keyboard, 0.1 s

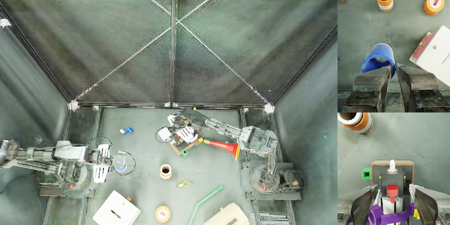R 51 1095 420, -12 99 -8, -58 -1 81, 50. L -238 1008 234, 29 96 -1, -1 -1 -100, 4. Camera 1245, 1 89 45, 100 -1 0

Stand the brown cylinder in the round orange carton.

R> f3 L> x4
